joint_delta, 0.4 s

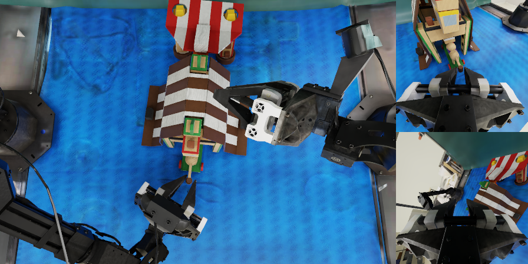R joints 20 -15 27 -71 46 139, -6 -37 310, 43 83 -36, 40 -53 -74, 29. L joints -39 34 8 62 76 -132, -126 30 51, 74 -44 -50, -50 -87 3, 14. Camera -138 9 678, 20 0 -98, 1 -100 0

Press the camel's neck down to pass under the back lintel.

R387439553473378380501 L528489533523477495497
